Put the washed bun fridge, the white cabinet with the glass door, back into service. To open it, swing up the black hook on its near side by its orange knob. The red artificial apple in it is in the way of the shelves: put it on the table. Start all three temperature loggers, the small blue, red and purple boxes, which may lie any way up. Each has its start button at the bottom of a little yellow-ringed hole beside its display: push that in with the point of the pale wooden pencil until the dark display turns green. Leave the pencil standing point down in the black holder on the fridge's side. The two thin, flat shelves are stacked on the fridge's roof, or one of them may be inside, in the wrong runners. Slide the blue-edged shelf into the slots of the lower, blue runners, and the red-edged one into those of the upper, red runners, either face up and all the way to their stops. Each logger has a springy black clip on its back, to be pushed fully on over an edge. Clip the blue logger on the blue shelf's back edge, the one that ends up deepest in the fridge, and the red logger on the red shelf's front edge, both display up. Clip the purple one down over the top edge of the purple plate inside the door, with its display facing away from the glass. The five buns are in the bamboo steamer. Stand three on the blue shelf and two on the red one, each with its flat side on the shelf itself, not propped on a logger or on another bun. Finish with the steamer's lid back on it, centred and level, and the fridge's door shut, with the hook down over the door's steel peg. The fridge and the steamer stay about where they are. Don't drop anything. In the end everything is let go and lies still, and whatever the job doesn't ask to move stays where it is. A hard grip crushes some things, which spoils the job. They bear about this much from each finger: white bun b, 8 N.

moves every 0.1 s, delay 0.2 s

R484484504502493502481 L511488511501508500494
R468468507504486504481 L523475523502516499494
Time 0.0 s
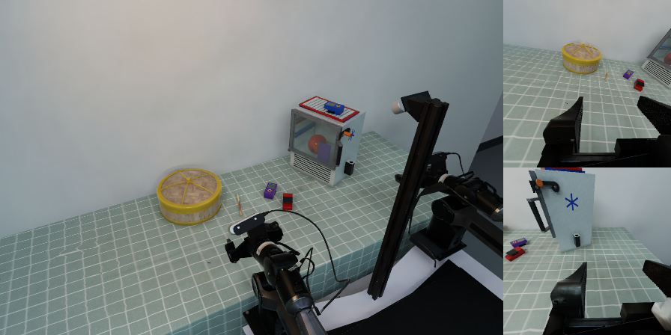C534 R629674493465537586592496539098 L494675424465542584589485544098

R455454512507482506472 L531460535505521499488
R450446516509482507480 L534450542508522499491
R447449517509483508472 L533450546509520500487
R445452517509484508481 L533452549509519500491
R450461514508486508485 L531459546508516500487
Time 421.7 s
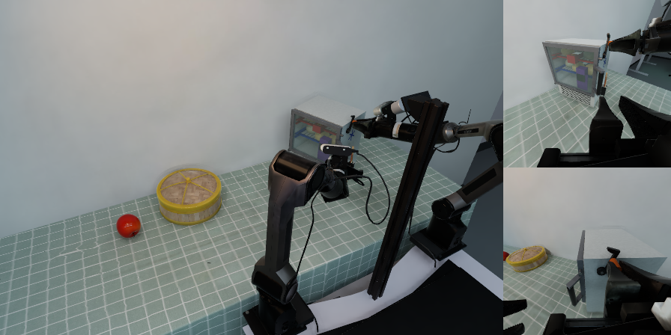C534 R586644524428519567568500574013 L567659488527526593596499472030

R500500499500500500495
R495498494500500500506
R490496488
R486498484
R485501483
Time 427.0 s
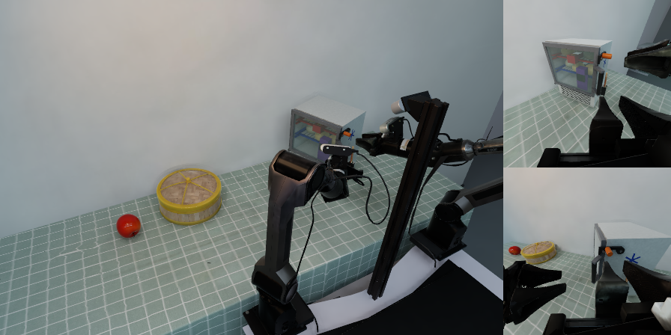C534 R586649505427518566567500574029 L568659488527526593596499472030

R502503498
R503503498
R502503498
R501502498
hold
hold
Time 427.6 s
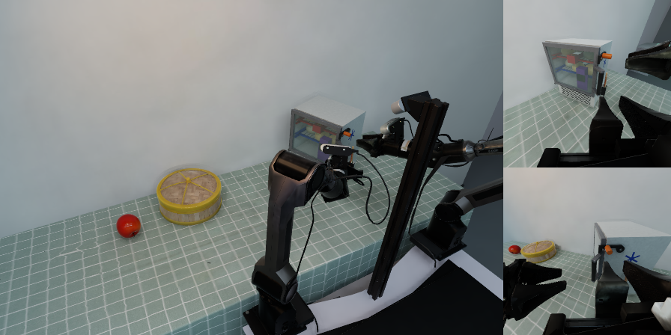C534 R587649505427519566567499574029 L568659488527526593596499472030

hold
hold
hold
hold
hold
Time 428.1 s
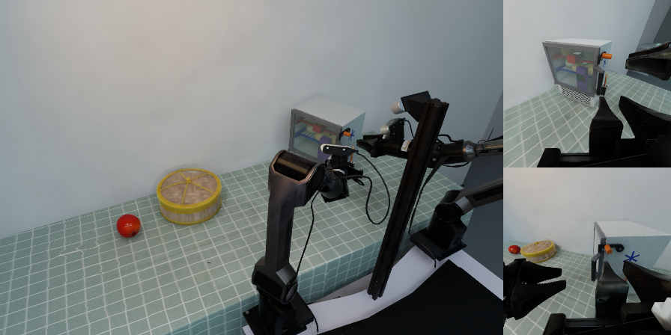C534 R587649505427519566567500574029 L568659488527526593596499472030

hold
hold
hold
hold
hold
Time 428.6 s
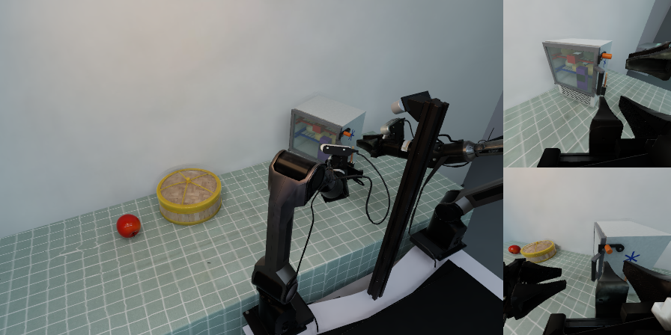C534 R587649505427519566567500574029 L568659488527526593596499472030

hold
hold
hold
hold
hold
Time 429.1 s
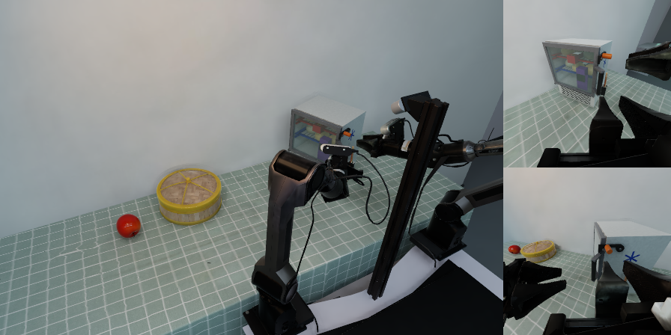C534 R587649505427519566567500574029 L568659488527526593596499472030

done
